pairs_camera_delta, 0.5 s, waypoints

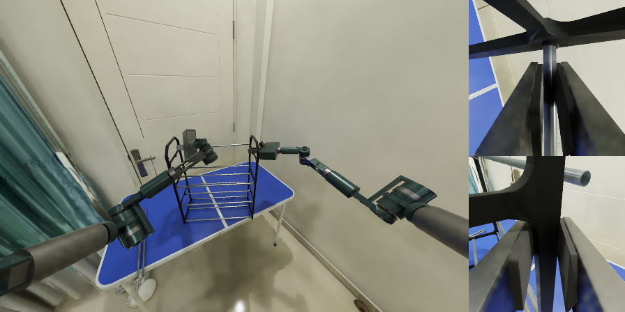R 99 -33 781, -89 -2 46, 42 -43 80, 15. L -277 -43 734, -54 2 84, -7 -100 -2, 7. Base. Camera 730, 0 -88 -47

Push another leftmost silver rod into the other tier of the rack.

R: position x=+5 y=+0 z=+0 rotation rx=-0.2 ry=+0.2 rz=+0.3 grip=-4 | L: rotation rx=+0.0 ry=+1.4 rz=+0.0 grip=-7 | base forward=+0 left=+0 turn_left=+0.0
